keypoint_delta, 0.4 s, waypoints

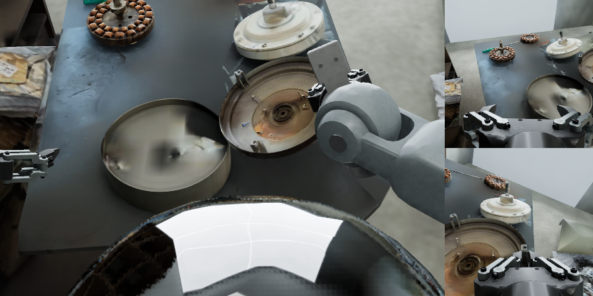R 149 695 740, 7 54 84, 93 -33 14, 12. L -302 639 573, 25 56 79, 95 1 -31, 101. Camera 866, -3 76 65, 100 5 0

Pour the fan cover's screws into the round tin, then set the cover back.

R430482533491482509463484512
